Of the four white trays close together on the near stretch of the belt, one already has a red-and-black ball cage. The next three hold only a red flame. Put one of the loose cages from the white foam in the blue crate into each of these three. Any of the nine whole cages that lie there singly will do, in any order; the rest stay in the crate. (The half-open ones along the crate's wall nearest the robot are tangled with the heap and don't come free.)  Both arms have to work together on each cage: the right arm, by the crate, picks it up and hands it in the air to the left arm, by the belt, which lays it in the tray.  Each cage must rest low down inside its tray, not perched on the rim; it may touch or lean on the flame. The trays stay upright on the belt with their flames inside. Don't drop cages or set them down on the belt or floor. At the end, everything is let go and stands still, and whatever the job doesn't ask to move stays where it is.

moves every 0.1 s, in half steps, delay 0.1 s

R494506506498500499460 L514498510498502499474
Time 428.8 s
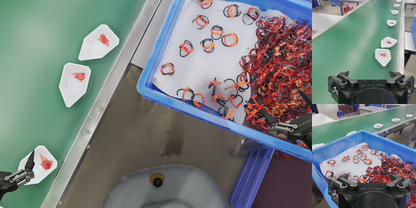C581 R578717293466554577591500541102e596683146 L413722262509559580599500489102e434672116

R487510515496502499460 L527498523496504499474
R478516525494502498464e541506529 L547490539499508498480
R470518531494500498483e552506537 L557490547497508497495e428506530
R466520529493498496494 L560490550497508497500e413504538
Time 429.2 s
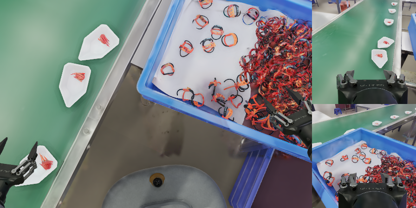C581 R576720296468557575592500539060e600684150 L419722267512561578599498487077e428674120

R468520530492500498500 L561492546494510498500
R469520532494500498500 L561490546495510496500
R468524530493500496500 L561490546496512499500
R468526528491500495500e615450583 L560492543494512498500e371458586
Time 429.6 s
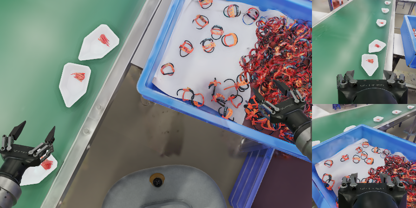C581 R571724303470561573593501537057e613684160 L431721277517563575598495481076e408673130

R467526526491498495500e598460590 L560490543494510498500e382462598
R471526527491498495500 L559488541494510498500
R470526529493500496500 L564486538494512498500
R472524531493500496500 L559484539494512498500e426472613
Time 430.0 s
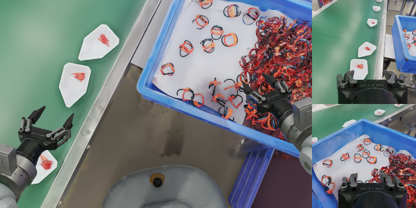C581 R565729308472566570593500536057e630678177 L443719285524566571596492475076e387667149

R470524531492500498500e544484597 L557482538494512498500e435468616
R474522532493500496500e536486596 L556482536492510498500
R474524530493500496500 L557478534492510498500
R474522532493500496500 L557476532494512498500e469474608
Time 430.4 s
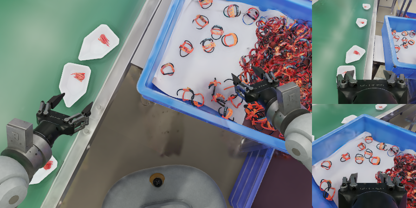C581 R559733314475570566594501535057e637676195 L456715292531569565594487468076e376663172

R473522534492502498500e510498591 L555476531494512498500e476468606
R475522534493502496500e508492590 L556476529492512498500
R475522534494500494500 L556474529493512496500
R473522534493500496500 L558472530493512496500
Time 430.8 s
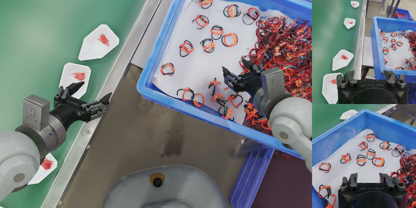C581 R554738320477575562594500534057e637678211 L468710297539572558590482461076e372658193

R471522533492502498500e489504576 L558472528492512498500e500458598
R473522534492502498500e489498576 L558470528492512498500e504452595
R475520534493502496500 L556470528493512496500
R487512523 L530482519496508499500
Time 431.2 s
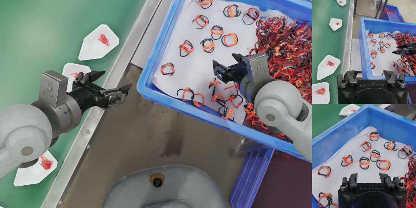C581 R549742326479579558594500533057e635679224 L481704302546574549586477454076e372652212

R482512518496500499500e492496539 L526484516496506499500e508470544
R487516517e492494541 L535484515494506498500e510464551
R489512522497502497500 L538480518495508496500
R492510512 L519490512
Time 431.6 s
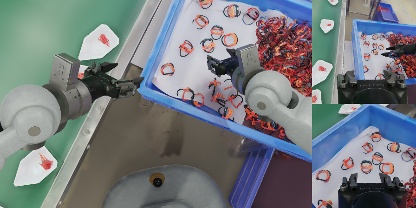C581 R546745330481580556595500532057e633679232 L489700304550574544583474450076e374646222

R492504506e505480526 L514492510498502499500
Re515464526 L519492508498504499500e507466525
R508500502 L519490508498504499500e506460527
L512492510498502499500
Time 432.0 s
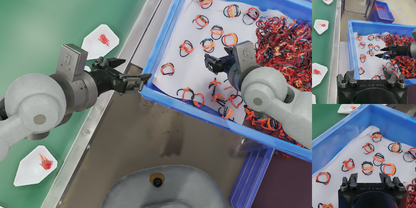C581 R544745331481581556595500532057e633677237 L493699306552575541581472448076e376642227

Re509474517 L513494506
Re511464524 L511494505498502499500
R506500502 L511494505498504499500e504462516
L510494507e504452516
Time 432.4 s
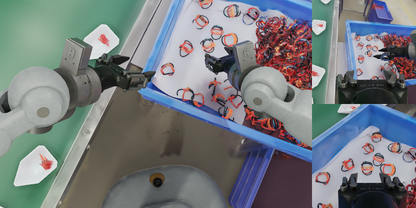C581 R544745331481581556595500532057e634673239 L495698307553575539580470447076e377639230

L506494508
Re509470519 L506498502
Re509472517
R504498501
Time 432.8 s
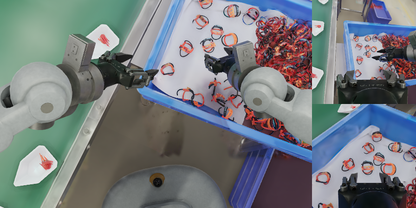C581 R544746331481581556595500532057e634671240 L496697308554575538579470447076e378634233

hold
hold
hold
hold
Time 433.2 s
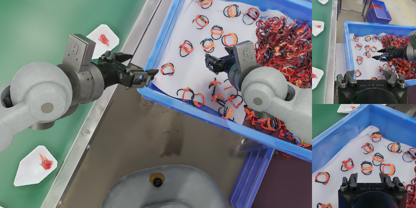C581 R545746331482581556595500532057e635670241 L497697308554575538579470447076e378634233

hold
hold
hold
hold
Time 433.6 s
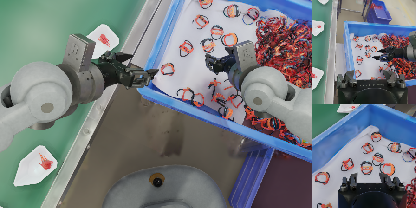C581 R545746331482581556595500531057e634670242 L497697308554575538579470447076e378634233

R492518514
R486534527
R486534525
R492530520e487498528
R492526519e491490529
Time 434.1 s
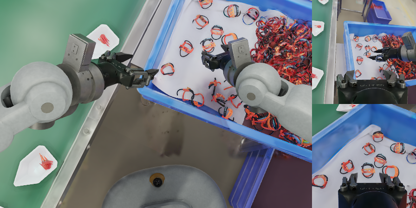C581 R543751335481581556595500531057e632673244 L497697308554575538579470447076e378634233

R495524515
R496518513
R497514511
R497512510
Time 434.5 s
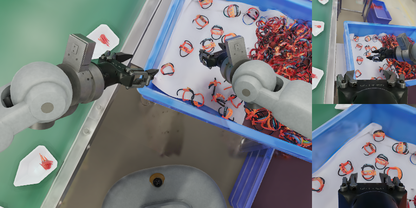C581 R542755338481581556595500532057e630672248 L497697308554575538579470447076e378634233

R496512507e496488520
R496512507e496484522
R499510510
R502510509
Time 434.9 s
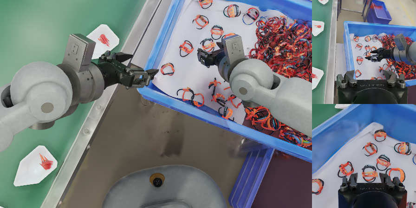C581 R541757339481581556595500532057e629671250 L497697308554575538579470447076e378634233

R498506506500500500460
R497504503500498500460
R498502501500498500460
R500502500500500500460
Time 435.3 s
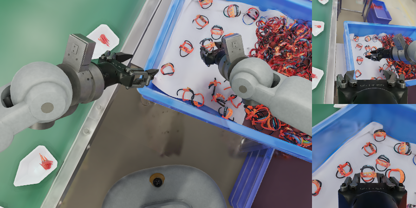C581 R541758340481581556595500532041e629671251 L497697308554575538579470447076e378634233

R500500500500500500460
R500500500500500500460
R500500500
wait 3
R496474499501498498490
R494446498502498499490
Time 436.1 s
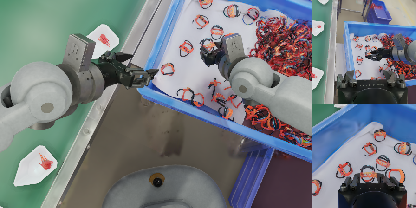C581 R541757340481581555595500532041e629671251 L497697308554575538579470447076e378634233

R475422492513486498490
R462422480522474496490
R452436467523468494490
R455448463523468494490e520464496
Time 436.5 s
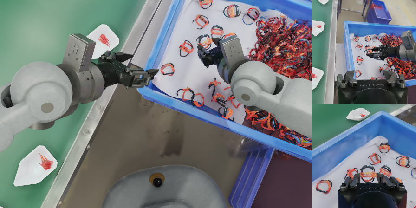C581 R536744338477576561590493543041e632667250 L497697308554575538579470447076e378634233

R452450465523468494490e517464499
R456452466523468494490
R454452465523468494490
R457454464521468494490
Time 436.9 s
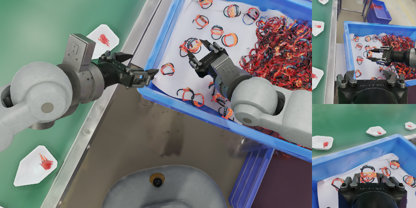C581 R527734331465566567577480560041e635661249 L497697308554575538579470447076e378634233

R454452465521468494490
R455452468523470494490
R456452466523470494490
R457454464521468494490
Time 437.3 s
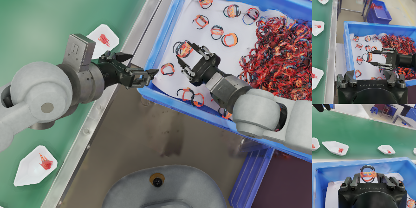C581 R517724325453557568561466571041e637658248 L497697308554575538579470447076e378634233

R458452466523468494490
R457452468523470494490
R456452466521470494490
R455450468523468494490
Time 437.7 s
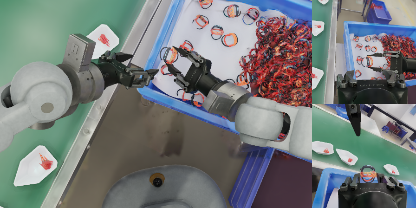C581 R508715319440549564542451576041e638654248 L497697308554575538579470447076e378634233

R466460475518476497490
R476474482513482498490
R486486490507490498490
R499496498
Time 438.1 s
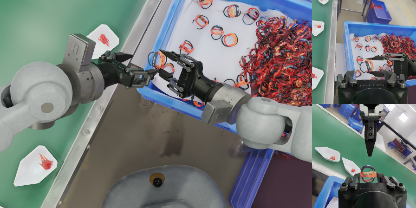C581 R502707314432543559529441576041e638652248 L497697308554575538579470447076e378634233

hold
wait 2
L512524514
L524542524
L525550520
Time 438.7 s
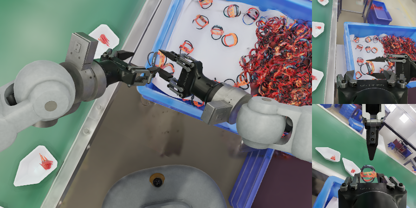C581 R502707314432543559528441576041e638652248 L498699310554575539579471447076e379634235

L514532515e514484523
L514526510e514474523
L513520512
L512522508
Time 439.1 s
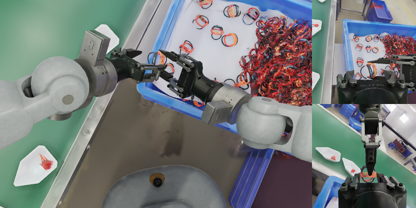C581 R502707314432543559528441576041e638652248 L502705313554575539579470447076e383633240

L510518509
L509516505e510480514
L507512504e510472514
L505508506
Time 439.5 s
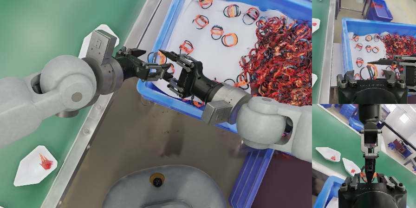C581 R502707314432543559528441576041e638652248 L504709314554575539579470447076e385632244

L505510504
L508510502
L506512502e509482511
L504508501498500499460e506480508
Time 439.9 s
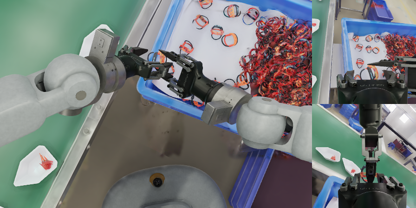C581 R502707314432543559528441576041e638652248 L505710315554575539579470447076e386630245

L499500502498502499460
L500500500500500500460
L498502499500500500460
L500500500500500500460
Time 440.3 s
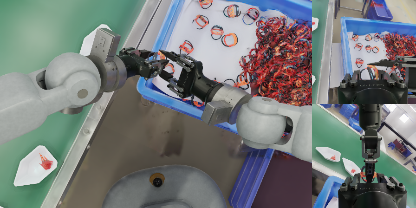C581 R502707314432543559528441576041e638652248 L506711315554575538579470447045e387628246

L500500500500500500460
L498500499500500500460
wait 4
R500500500500500500520
R500500500500500500520
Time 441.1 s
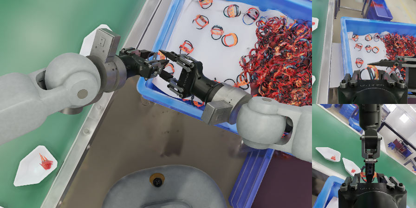C581 R502707314432543559528441576041e638652248 L506711315554575538579470447045e387628246

R500500500500500500518
R500500500500500500506
hold
hold
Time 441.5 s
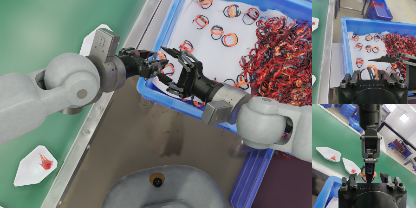C581 R502707314432543559528441576059e639651247 L506711315554575538579470447045e387628246

hold
R511492491 L498504501
R522486482 L494506505498496499490
R538494484495494496496 L485512508496492501490
R547506489490486491500 L480516511495490503490e505486504
R551522520488480486500 L465526519492482506490e505488506
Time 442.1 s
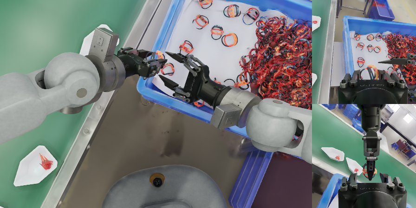C581 R506707310430546554524444579058e642648243 L504712316553576538581469450045e387628246

R542536540486478485500 L455532526489478507490
R539542556486478485500 L452536527488476507490
R534544554484476485500 L450540527488474507490
R531544557484478485500 L452540527488474507490
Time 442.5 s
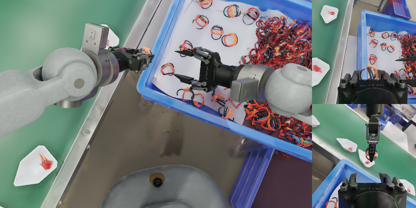C581 R513715314427559534503453588056e642644244 L495718320543581540589470466045e388627247

R529544557486478485500 L453540525488476507490
R527546554486476485500 L452540527488476505490
R530548553484476485500e456528562 L450540527488474505490
R530550553484478485500e449530566 L448540526488474507490
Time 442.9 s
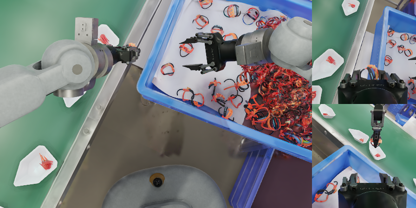C581 R519724321429570512481465592056e636647255 L485726325533586539595471484045e389629249

R527548554484478485500 L452538527488476507490
R528550552482476484500 L450540529488474507490
R528550552484478485500 L448540528488474507490
R528550552484478485500 L450540527488474507490
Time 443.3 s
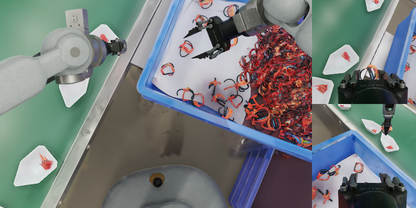C581 R524734329437577490460480590056e623651269 L475734330522591536597475504045e391631251

R529550549482478484500 L450538529488474507490e513538512
R516530536490488491500 L469524518493486504490e505538504
R517528534492490491500 L474522515493486502490
R521530527488486490500 L472522517493484504490
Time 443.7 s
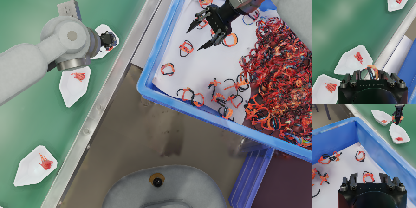C581 R528741336446580474447492584056e607654281 L467740334514594531596480519045e393636253

R512530531488488490500 L469524518493484504490
R510520522494494494500 L483514509495490503490e504530501
R507508512e477486514 L485514508495492503490e502534499
R505502504e496478507 L488514507496492501490
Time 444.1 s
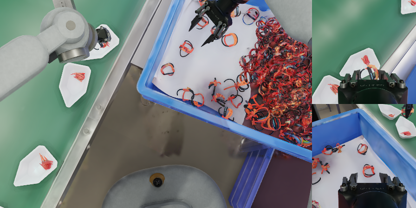C581 R530746340452580465440500580056e594656287 L462743336508596528595484528045e395639255

R506502502 L484512510496492501490
L489510507498494501490
L492510506498494501490e502526499
L493510504498494501490e503532497
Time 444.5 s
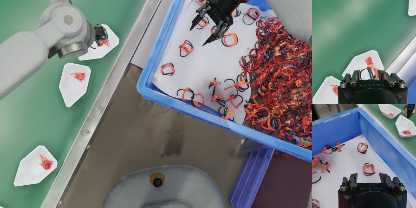C581 R531746340453581465440500580056e594654288 L459745338506596526593485533045e396642255

Re498482506 L495510503496494499490
Re498478508 L492508506
R506502502 L494506505498496501490
L499506502e502518499
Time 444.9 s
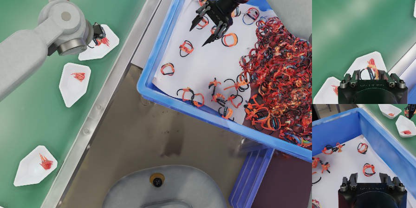C581 R531746340453581465440500580056e593652289 L457746339505597525592486536045e396646255

L504504499e501516498
L502504499
hold
hold
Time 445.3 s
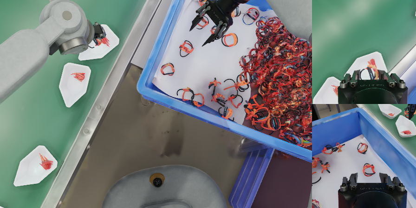C581 R531746340453581465440500580056e593652289 L457747339504597524592487537045e397648255

hold
hold
hold
hold
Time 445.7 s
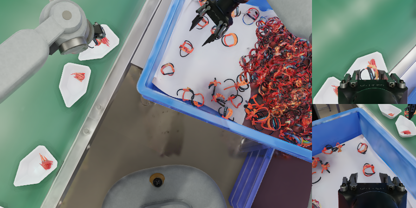C581 R531746340453581465440500580056e593652289 L457747339504597524592487537045e397648255

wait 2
R490520497 L501516498
R483536493 L503528497
R487534488 L499526496
R491528487 L499526498e502528492
R490524491 L498526501e502532492
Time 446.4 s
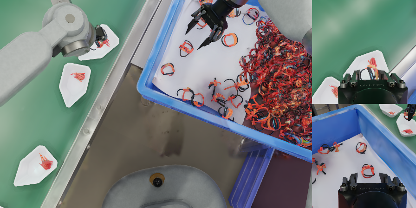C581 R528751339452581465440500580056e591654289 L458751339504597524592487537045e398650255

R490526486 L499532496
R490522486 L498522501
R493516489e495494503 L498516501
R495514490e494492505 L498514499
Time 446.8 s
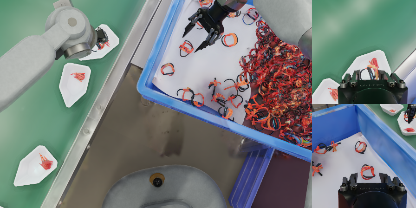C581 R526755338452581465441499580056e590655289 L458755339504597524592486537045e399654254

R498512493 L499514498
R495512494 L498516499
R494512494 L498516499e502516494
R496512493 L498514499e502516494
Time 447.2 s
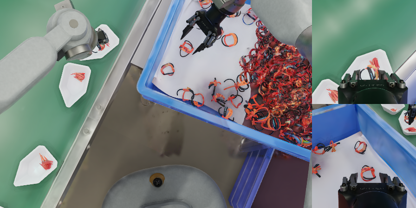C581 R525757337453581465440500580056e589655289 L458758339504597524592486537045e399655254

R499508496501500498460 L499508498500500500516
R499506496501500498460 L498502499500500500516
R501502496500500500460 L498500499500500500514
R504500499500500500460 L498502499500500500505
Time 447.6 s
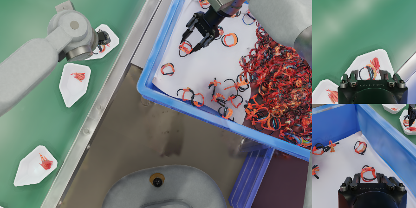C581 R524758336453581465440500580040e588655289 L458759339505597524592486537057e399657254

R504500499500500500460
R502500499500500500460
hold
hold
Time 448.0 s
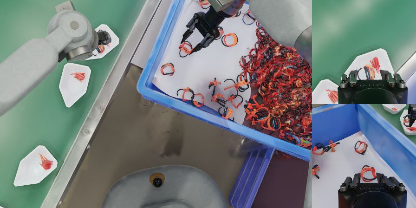C581 R524758336453581465440500580040e589655289 L458759339505597524592486537059e399657254

hold
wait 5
R500476500 L500476500
R501450498500502500490 L500452500
R492430491508512507490 L514420496505508497516
